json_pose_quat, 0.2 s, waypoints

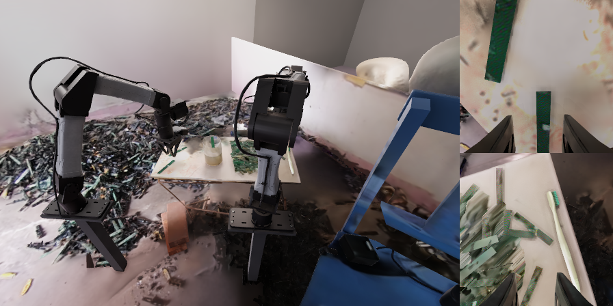R 310 -398 175, 44 -11 -89, -27 -96 -1, 28. L 277 66 45, -1 0 -100, -43 -90 1, 35. Camera -396 -239 599, 78 6 -63, 8 -100 0
{"right": {"position": [0.310, -0.398, 0.175], "rotation": [0.026, 0.964, -0.135, 0.229], "gripper": 0.028}, "left": {"position": [0.277, 0.066, 0.045], "rotation": [0.002, 0.975, -0.220, -0.006], "gripper": 0.035}}

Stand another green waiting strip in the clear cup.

{"right": {"position": [0.311, -0.401, 0.178], "rotation": [0.031, 0.963, -0.138, 0.230]}, "left": {"position": [0.275, 0.067, 0.040], "rotation": [-0.004, 0.975, -0.221, -0.010], "gripper": 0.034}}
